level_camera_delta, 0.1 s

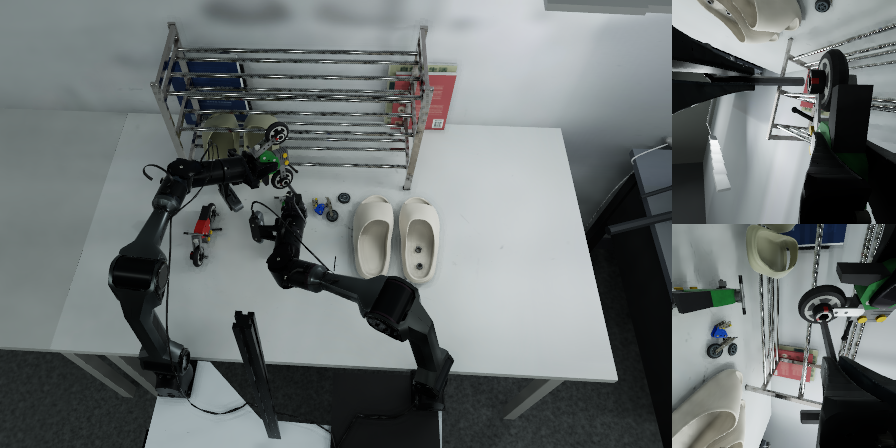R -111 1101 720, 7 24 97, -2 -97 24, 8. L -173 1062 796, 84 35 42, -51 22 83, 23. Camera 1351, -1 86 51, 100 1 0

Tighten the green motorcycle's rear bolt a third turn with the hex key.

R497500501500499500492 L500500500500500500477
